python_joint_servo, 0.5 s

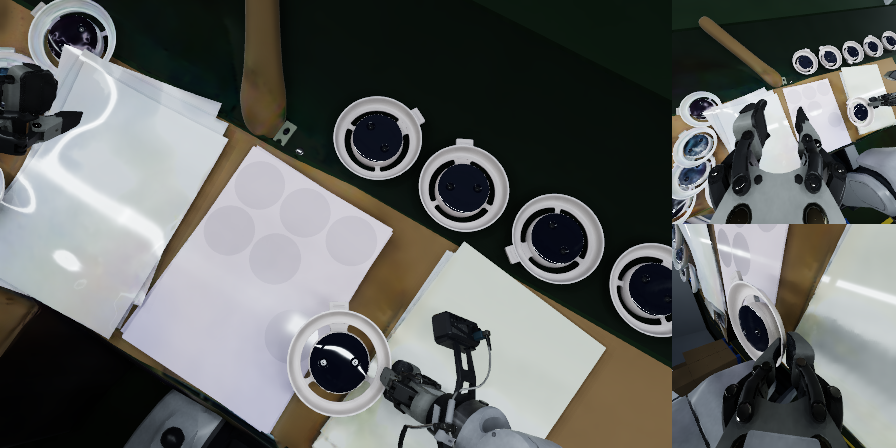R joints -95 -62 70 -112 -30 9 67, 251 -60 86, 7 68 -73, 21 -73 -65, 6. L joints 114 -62 -145 -127 11 -28 -74, 316 414 344, 72 -34 -60, -31 -94 16, 36. Camera 233 14 954, 19 11 -98, 50 -86 0
right.servo_j([-1.650, -1.082, 1.222, -1.958, -0.515, 0.157, 1.175])
right.gripper.move(0.006)
left.servo_j([1.995, -1.076, -2.525, -2.215, 0.199, -0.484, -1.292])
left.gripper.move(0.036)

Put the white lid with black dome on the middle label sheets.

right.servo_j([-1.517, -1.210, 1.018, -1.885, -0.622, 0.228, 1.187])
right.gripper.move(0.000)
left.servo_j([2.193, -1.209, -2.464, -2.277, 0.232, -0.458, -1.193])
left.gripper.move(0.031)
